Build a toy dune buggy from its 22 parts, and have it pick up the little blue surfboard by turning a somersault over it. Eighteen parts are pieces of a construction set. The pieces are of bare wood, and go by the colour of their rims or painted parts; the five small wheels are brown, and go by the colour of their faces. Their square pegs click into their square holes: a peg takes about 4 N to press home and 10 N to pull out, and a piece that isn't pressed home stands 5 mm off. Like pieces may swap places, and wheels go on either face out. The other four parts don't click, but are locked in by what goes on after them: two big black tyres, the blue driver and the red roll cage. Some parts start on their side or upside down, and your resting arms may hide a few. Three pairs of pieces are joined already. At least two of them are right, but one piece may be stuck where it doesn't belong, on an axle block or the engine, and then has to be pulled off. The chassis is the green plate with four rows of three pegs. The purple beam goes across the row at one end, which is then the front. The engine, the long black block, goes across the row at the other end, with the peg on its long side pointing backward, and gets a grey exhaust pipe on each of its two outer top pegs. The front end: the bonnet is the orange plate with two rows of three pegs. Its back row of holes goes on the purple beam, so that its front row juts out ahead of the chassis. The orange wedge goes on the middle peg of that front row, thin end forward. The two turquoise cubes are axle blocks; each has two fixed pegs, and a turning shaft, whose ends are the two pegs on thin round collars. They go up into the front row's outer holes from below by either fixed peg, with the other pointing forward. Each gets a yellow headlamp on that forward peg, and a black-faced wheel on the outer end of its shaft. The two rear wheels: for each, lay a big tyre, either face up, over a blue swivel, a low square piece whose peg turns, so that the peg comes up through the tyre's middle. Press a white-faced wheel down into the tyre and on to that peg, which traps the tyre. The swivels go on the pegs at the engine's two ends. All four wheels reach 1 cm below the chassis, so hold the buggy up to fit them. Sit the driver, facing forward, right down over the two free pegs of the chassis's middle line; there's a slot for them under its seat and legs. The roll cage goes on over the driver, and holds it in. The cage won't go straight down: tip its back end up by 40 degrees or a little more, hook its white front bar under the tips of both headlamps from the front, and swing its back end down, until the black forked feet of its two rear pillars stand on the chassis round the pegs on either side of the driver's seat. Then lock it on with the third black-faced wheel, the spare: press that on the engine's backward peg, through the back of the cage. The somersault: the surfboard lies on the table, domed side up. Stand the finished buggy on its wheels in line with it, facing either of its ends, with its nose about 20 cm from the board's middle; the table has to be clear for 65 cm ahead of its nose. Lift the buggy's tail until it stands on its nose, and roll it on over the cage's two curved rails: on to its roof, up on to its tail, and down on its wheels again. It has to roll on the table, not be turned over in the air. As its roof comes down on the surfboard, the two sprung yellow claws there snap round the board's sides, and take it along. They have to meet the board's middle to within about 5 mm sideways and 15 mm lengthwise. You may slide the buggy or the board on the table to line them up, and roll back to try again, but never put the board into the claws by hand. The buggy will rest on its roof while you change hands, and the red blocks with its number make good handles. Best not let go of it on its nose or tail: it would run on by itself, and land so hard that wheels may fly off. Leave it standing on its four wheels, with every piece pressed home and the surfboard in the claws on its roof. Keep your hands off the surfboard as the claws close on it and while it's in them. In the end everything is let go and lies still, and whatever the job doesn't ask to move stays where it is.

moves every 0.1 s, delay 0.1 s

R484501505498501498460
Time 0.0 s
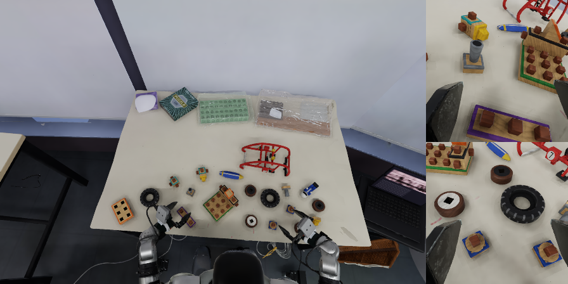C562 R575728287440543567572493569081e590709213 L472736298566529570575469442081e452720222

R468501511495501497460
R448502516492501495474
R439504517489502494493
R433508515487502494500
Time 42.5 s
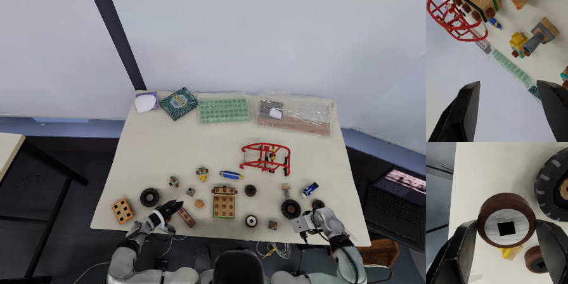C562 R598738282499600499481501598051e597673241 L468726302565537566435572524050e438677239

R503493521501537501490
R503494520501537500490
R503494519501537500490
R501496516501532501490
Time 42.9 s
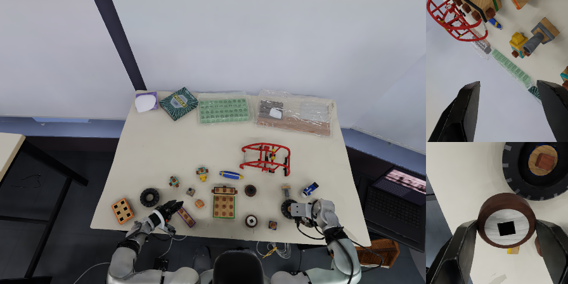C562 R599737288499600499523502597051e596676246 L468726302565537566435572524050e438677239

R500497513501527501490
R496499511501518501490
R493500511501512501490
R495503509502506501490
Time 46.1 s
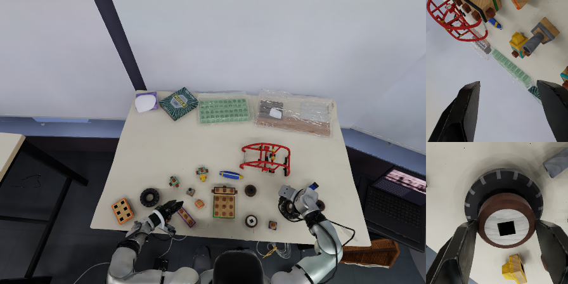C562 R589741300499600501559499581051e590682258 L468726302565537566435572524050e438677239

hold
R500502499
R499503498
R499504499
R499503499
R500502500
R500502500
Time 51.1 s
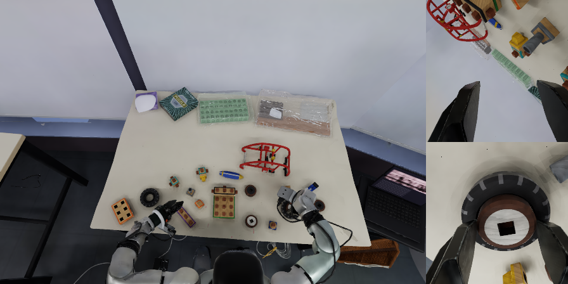C562 R589745299500600501559500581053e589684259 L469726302565537566434572524049e438677239

R498485500500500501515 L507505514491509523495
R499471500 L508508515489510528500
R500462500 L508508515488511530500
R501463500 L506509515488511531500
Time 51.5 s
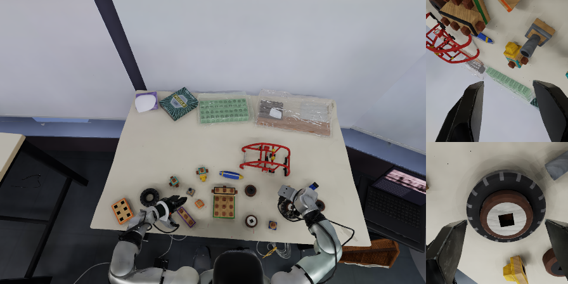C562 R588738300499600501559500581070e589680259 L473727308558561553419552528043e440678245

R501471499 L504509515488511532500
R501477500 L502508515488511532500
R501486500 L501508515488510532500
R501492501 L499508514488509532500
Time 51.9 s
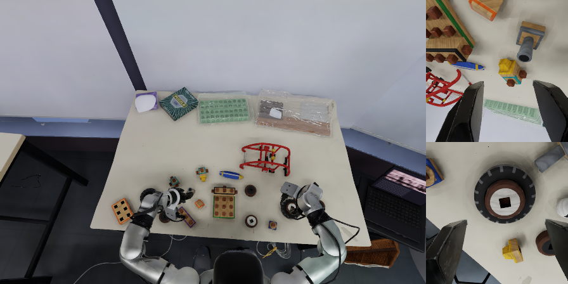C562 R588730300499600500559501581070e590676258 L478729314539584537411525538043e446680258

R501496501 L496510509489508528500
R501496501 L494509507491506524500
R501496501 L493510505495503517500
R501496502 L498511505497503510500
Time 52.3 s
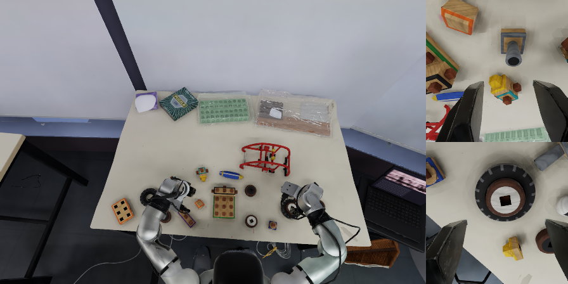C562 R589730299499600500559501581070e590676258 L478733316516595525410503544043e455679269

R500496502 L498506504500501505500
R500497501 L500502504
L501498503
L502497504
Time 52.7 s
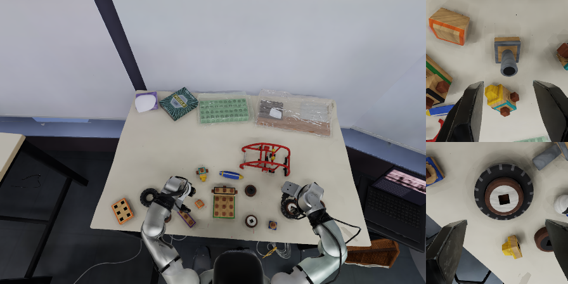C562 R589730299499600500559500581070e590676258 L477735316512596523410501544043e457680271

L502497504
L501497504
L501497503
L501497503
L501498502
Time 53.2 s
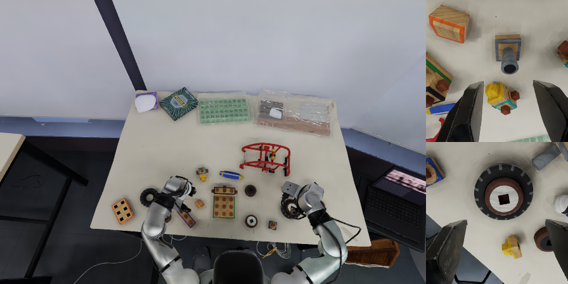C562 R589729299499600501559500581070e590675257 L477735317512596524410500545043e457680271

hold
hold
hold
hold
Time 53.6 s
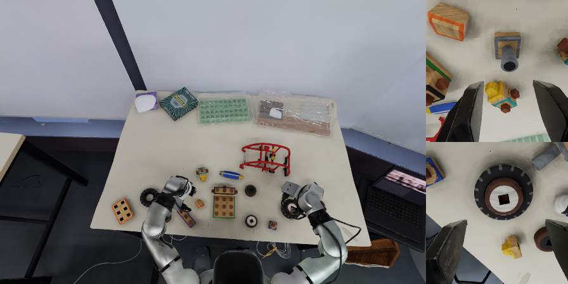C562 R589729300499600501559500581070e590675257 L477735317512596525411500545043e458680271

L499508500
L498517501499499500500
L498522502499498500500
L499520501
L500516501499498500500
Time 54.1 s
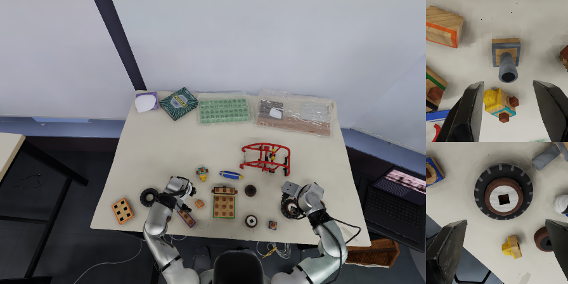C562 R589729300499600501559500581070e590675257 L477740318511596524410499544043e458682272

L500510500
L499509500
L498510500
L499511500
